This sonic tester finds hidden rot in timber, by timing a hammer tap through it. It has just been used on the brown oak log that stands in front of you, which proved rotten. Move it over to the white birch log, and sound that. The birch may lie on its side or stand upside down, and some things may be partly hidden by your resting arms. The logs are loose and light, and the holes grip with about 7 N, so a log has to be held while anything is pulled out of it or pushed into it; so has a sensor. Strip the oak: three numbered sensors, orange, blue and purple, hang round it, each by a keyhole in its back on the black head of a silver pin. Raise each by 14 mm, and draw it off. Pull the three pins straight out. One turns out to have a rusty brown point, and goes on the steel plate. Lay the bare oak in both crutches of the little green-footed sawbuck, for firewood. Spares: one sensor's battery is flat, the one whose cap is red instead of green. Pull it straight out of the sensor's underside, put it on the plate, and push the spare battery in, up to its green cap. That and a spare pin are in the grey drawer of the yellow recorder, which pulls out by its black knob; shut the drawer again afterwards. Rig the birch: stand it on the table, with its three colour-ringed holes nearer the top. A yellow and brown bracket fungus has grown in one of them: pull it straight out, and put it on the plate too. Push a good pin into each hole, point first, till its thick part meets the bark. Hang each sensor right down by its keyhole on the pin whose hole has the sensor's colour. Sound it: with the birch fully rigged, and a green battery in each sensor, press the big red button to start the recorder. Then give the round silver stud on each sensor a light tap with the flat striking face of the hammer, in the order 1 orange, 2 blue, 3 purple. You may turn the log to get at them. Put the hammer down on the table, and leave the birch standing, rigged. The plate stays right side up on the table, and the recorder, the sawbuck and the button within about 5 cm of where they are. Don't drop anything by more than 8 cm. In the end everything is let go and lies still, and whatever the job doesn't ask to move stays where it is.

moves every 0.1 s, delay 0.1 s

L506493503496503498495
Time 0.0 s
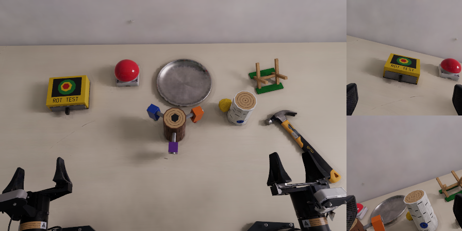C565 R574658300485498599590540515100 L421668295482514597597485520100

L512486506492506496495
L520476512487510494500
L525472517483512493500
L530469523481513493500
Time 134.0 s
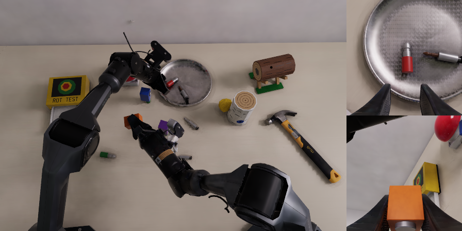C565 R475680332438509578525596509028 L492697378536586535561506421030

L476478485502508506500
L476479483503508506500
L474479479503508507500
L469476475503510508500
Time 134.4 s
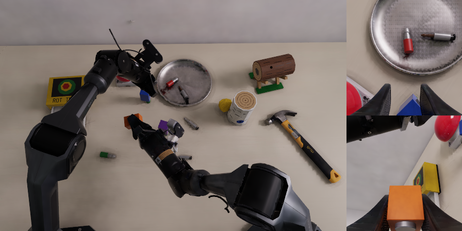C565 R475680332438509578525596509028 L486691373535587534554511417030

L476480483503507506500
L476481481502508506500
L474482476502508507500
L470481470502510508500
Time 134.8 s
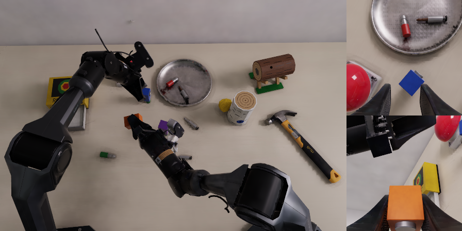C565 R475680332438509578525596509028 L478683365532588534545517412030

L477485478502508506500
L478486477502508506500
L476487472501508507500
L472486466501510508500
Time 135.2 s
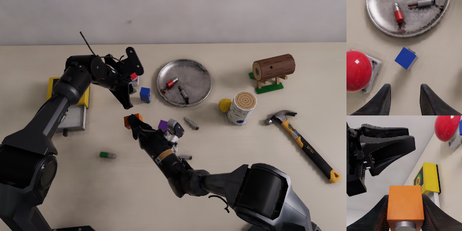C565 R475680332438509578525596509028 L471678357530589534537522410030

L478489475501507506500
L478491473501508506500
L477492469501508507500
L473491463501510508500
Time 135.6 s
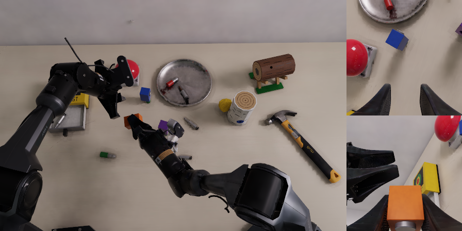C565 R475680332438509578525596509028 L465675348528590533528526407030

L479493473501508506500
L480497472500508506500
L478501467499509507500
L477503463498510508500
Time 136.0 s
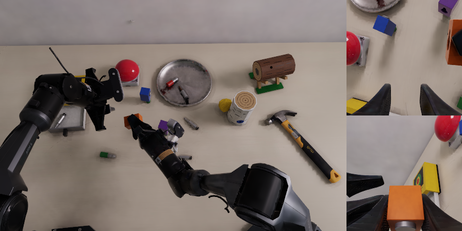C565 R475680332438509578525596509028 L459673339525591532518528406030

L477514466495511508500
L479524470492511508500
L482527475490510507500
L483530475488510507500
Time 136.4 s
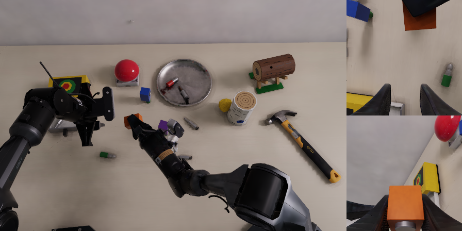C565 R475680332438509578525596509028 L453679330522594524505524403030

L483533474487510507500
L484535474486510506500
L485535474486510505500
L487532476487509504500
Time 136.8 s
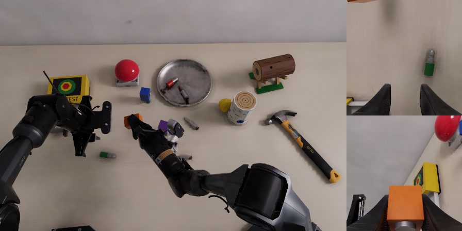C565 R475680332438509578525596509028 L449689323519598511495512401030

L488529478488508504500
L491520484491506503500
L494517489494504502500
L496516492496503501500
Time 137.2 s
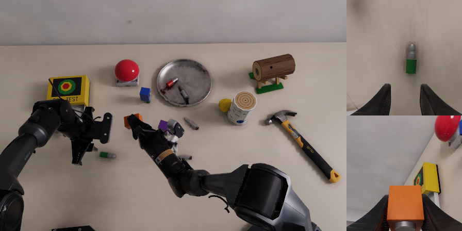C565 R475680332438509578525596509028 L448696318517599501489503401030

L497517494497502501500
L498515496
L498511497
L499510497
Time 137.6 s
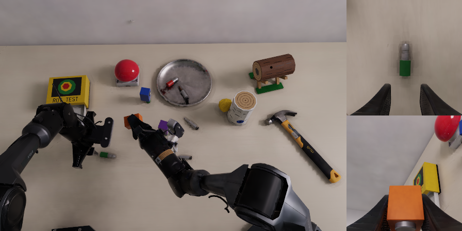C565 R475680332438509578525596509028 L447700317516599499488501401030

L500511497
L500512497
L501512497
L501508497
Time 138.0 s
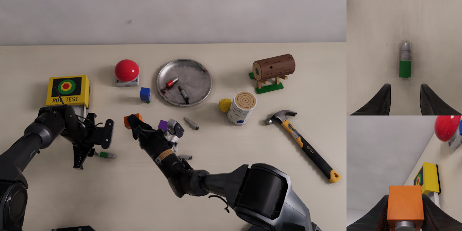C565 R475680332438509578525596509028 L447703317516599499488501401030

L501505497
L501503496
L501503496
L501503496
L501502497
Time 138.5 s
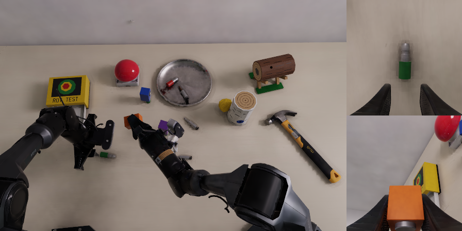C565 R475680332438509578525596509028 L447704317516599499488501401030

L500501498
hold
hold
L501507500500500500495
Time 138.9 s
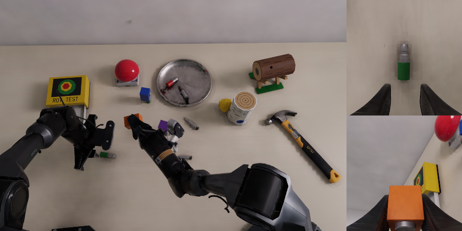C565 R475680332438509578525596509028 L447704316516599499487501401030

L502513501500500500495
L503520501
L503523502
L504524502
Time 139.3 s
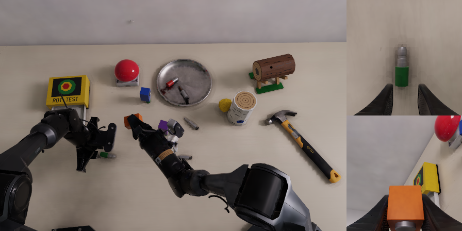C565 R475680332438509578525596509028 L448708316516599497487499401025

L504524502
L503518502
L502513502
L501506502
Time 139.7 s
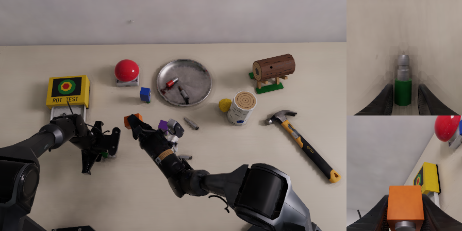C565 R475680332438509578525596509028 L449716317516599498487500401025

L500503501
L500501501500501500483
L500500500500501500483
L500499500500501500493
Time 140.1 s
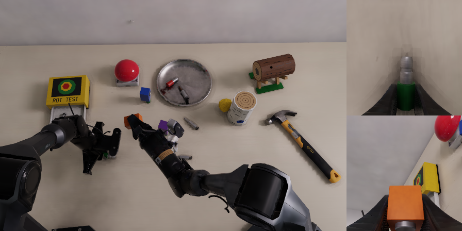C565 R475680332438509578525596509028 L449717317516599498487500401016

L500499501500500500493
L500494501500500500493
L500488501
R495500504 L500478502500499499490
